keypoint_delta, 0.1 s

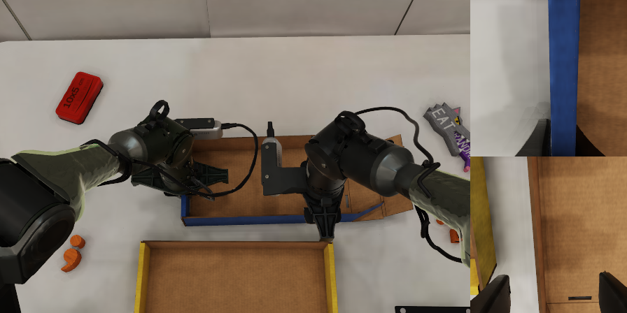R 117 764 249, 2 100 0, -1 0 100, 51. L -108 833 293, 0 100 0, 100 0 2, 8. Camera 857, -2 92 40, 100 2 0

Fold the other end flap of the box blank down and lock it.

R518491514499499494499500503 L474499500489500503506500503
